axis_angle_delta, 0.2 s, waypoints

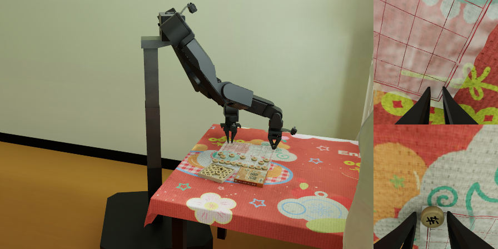R 614 -207 15, 0 0 -100, -34 -94 0, 39. L 404 -116 15, -2 -13 -99, -100 8 1, 16. Base. Camera -35 -1969 797, 10 93 -34, 99 -11 0

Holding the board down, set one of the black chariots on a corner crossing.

right position: -0.1 0.2 0.0; rotation: 0.81 0.20 0.55 0.4; gripper: 4.1
left position: 0.0 0.0 0.0; rotation: 0.55 0.04 0.83 0.1; gripper: 1.6
base: 0.0 0.0 0.0
